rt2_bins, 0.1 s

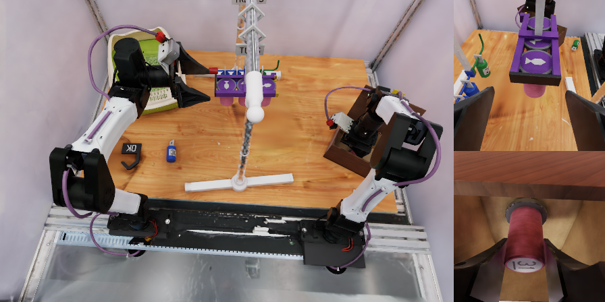R 287 -428 54, -1 1 -100, 91 -42 -1, 39. L 311 109 333, 13 -99 0, -99 -13 0, 87. Camera -193 27 921, 46 2 -89, 6 -100 1

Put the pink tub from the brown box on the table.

0 135 137 152 133 103 139 184 128 128 128 128 128 128 0
